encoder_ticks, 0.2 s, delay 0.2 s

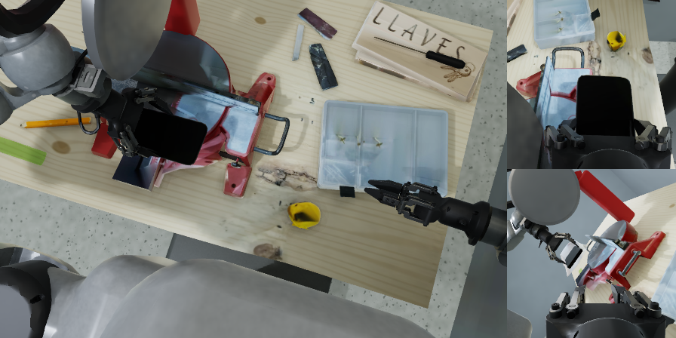R joints 35 -1 -104 103 90 -17 -63, 309 -181 210, 8 97 -24, 59 -24 -77, 40. L joints 141 1 -100 -123 -30 24 62, 296 221 193, 1 -50 -86, -100 -1 -1, 85. Camera 122 -10 1020, 19 6 -98, 29 -96 0
2451,2041,861,3219,3075,1858,1332,40,3656,2063,910,643,1710,2324,2753,85

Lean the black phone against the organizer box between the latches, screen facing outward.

2452,2043,860,3217,3076,1857,1331,39,3651,2091,915,647,1712,2323,2746,45
